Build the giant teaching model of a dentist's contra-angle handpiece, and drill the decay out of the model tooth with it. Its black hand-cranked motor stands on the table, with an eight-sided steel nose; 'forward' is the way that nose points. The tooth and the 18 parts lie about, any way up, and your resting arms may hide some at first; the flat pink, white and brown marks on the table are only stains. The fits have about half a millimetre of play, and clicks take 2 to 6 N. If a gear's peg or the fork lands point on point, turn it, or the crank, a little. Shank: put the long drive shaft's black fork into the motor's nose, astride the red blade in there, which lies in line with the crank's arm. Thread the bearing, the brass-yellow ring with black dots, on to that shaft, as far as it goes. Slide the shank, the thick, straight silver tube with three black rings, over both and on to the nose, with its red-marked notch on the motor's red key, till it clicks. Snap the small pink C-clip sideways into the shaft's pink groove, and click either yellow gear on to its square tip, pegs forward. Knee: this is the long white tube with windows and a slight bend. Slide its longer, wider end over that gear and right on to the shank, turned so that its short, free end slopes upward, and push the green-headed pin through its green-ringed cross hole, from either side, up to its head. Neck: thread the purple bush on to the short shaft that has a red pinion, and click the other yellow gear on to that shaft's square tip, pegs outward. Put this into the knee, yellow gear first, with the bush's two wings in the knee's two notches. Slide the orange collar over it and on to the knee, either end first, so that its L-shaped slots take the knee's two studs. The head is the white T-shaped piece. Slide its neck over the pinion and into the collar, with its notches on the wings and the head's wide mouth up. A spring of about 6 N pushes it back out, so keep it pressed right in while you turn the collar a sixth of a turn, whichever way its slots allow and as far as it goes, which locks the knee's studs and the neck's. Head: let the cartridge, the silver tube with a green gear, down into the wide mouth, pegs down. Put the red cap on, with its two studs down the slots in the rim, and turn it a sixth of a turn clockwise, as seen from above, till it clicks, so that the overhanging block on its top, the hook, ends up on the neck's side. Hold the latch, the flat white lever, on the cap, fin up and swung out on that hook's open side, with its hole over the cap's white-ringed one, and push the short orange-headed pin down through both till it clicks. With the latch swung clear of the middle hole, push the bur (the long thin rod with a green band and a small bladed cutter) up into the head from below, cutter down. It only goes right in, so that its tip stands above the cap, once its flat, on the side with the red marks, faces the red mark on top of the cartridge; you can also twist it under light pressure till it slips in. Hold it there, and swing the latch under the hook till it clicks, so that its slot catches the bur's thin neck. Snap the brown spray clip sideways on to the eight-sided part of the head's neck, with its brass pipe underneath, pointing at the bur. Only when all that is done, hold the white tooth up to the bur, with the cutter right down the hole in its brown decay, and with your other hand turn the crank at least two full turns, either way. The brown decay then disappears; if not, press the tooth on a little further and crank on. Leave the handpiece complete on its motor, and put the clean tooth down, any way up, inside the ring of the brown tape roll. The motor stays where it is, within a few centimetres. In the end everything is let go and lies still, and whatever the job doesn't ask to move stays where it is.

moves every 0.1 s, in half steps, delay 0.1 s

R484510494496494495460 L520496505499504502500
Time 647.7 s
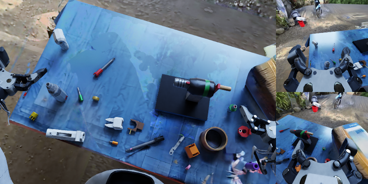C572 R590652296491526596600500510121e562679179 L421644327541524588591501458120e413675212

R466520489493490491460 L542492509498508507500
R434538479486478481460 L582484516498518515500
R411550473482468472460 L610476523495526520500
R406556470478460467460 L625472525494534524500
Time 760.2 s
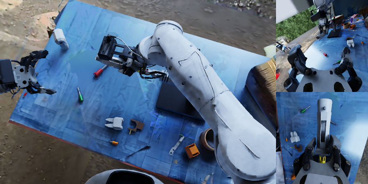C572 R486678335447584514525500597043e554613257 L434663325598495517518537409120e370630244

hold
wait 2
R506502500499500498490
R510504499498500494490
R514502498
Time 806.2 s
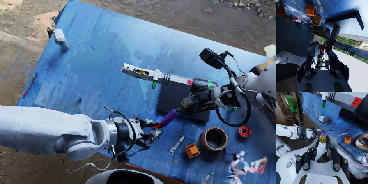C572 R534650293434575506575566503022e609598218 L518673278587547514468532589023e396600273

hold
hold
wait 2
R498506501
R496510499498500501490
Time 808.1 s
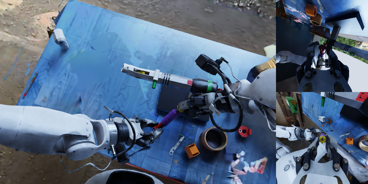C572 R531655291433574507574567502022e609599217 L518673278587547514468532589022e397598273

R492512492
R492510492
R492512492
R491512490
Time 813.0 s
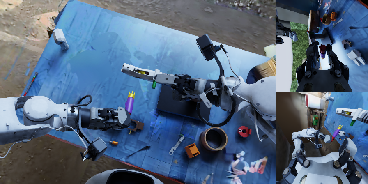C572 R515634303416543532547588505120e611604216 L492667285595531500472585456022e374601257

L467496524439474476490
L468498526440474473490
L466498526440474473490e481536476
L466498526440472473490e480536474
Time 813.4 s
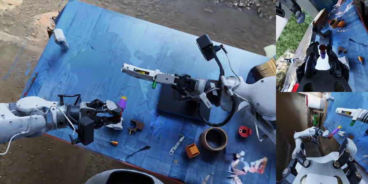C572 R515634303416543533547588505120e611604216 L486666290599514508498560420022e371606254

L468496528442470471490
L468498528444470470490
L469498530444470470490
L467496532446470470490
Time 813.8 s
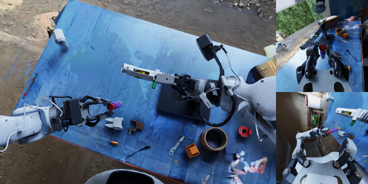C572 R515634303416543533547588505120e611604216 L480665297596500527527520406022e369611250

L469494530447468467490
L469494531447466467490
L471494531447468467490
L470492535447468467490e487512477
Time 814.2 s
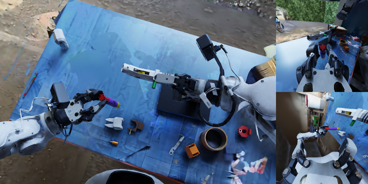C572 R515634303416543533547588505120e611604216 L473664305586494551549475416022e367613247

L471490537448466469490e487510475
L468490542448464469490
L471488544450464470490
L469488550450464470490
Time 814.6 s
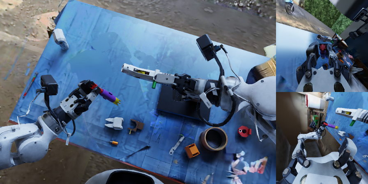C572 R515634303416543533547588505120e611604216 L466664314568502573557436449022e365614244

L469486552450464470490
L466482564453464472490
L466480570455464473490
L463478581458466475490
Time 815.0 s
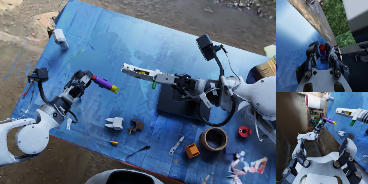C572 R515634303416543533547588505120e611604216 L459664327548522585550414494022e365612244

L466476586458470477490
L481480572470478483490
L496484553484484488490e514512521
L511496524492492494490e513516515
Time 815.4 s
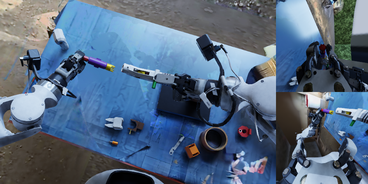C572 R515634303416543533547588505120e611604216 L455661340538537585537410523022e366611247

L512502507
L508504500
hold
hold
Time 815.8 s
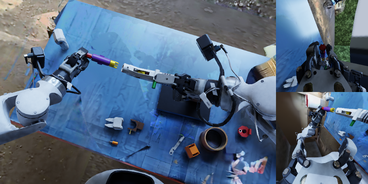C572 R515634303416543533547588505120e611604216 L457662340537538585536410524022e368613249

hold
hold
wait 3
L502498499497500503490
L506498500493500504490
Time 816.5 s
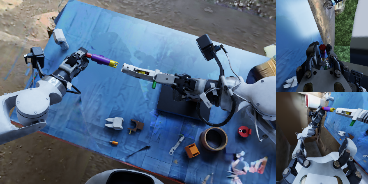C572 R515634303416543533547588505120e611604216 L456663340536539585537411525022e368613249

L508494500491498505490
L510492499491498505490
L510492499491500505490
L512492499490500503490
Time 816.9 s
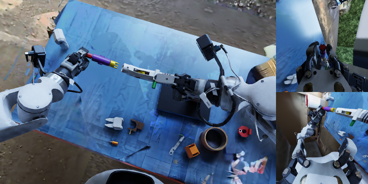C572 R515634303416543533547588505120e611604216 L458662340533546582540414532022e369612251

L512494499
L515498500
L512502499
L512504497
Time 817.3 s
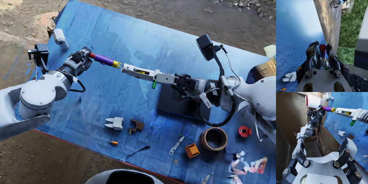C572 R515634303416543533547588505120e611604216 L460662340533548581540415534022e371612253

L511506495
L511506495
L511506495
L513506494
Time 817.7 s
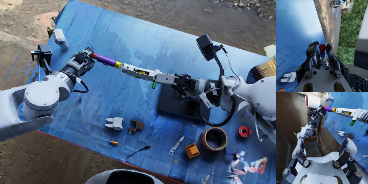C572 R515634303416543533547588505120e611604216 L462662340533548581540415534022e372613254

L513506494
L513506494
L513506494
L511506495
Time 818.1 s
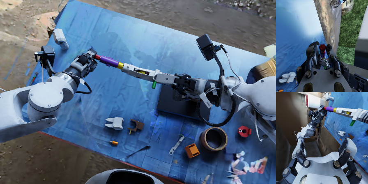C572 R515634303416543533547588505120e611604216 L464663339533548581540415534022e373613255

L513506496
L513508496
L513506494
L511506495
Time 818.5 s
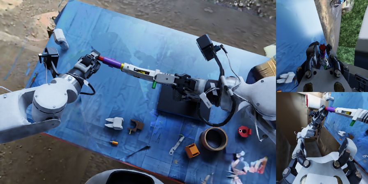C572 R515634303416543533547588505120e611604216 L467664338533548581540415534022e375614257

L513506494
L513506494
L512506497
L513506496
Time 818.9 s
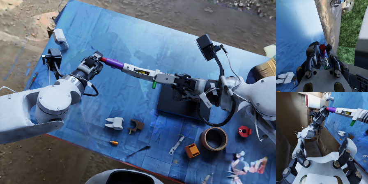C572 R515634303416543533547588505120e611604216 L469665338533548581540415534022e376615258

L512506497
L511506495
L511506495
L511506495e507514502
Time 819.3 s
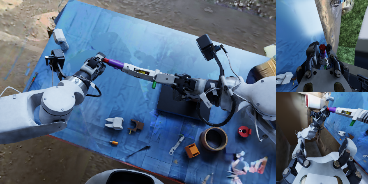C572 R515634303416543533547588505120e611604216 L471665337533548581540415534022e378616259

L513506496e507516502
L513506496
L512504497
L506502498
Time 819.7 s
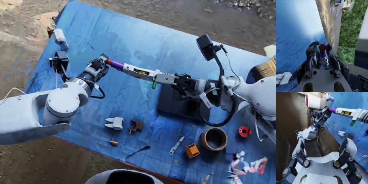C572 R515634303416543533547588505120e611604216 L473667336533549581540415535022e379618260

hold
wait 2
L500500500500500500516
L500500500500500500516
L500500500500500500514
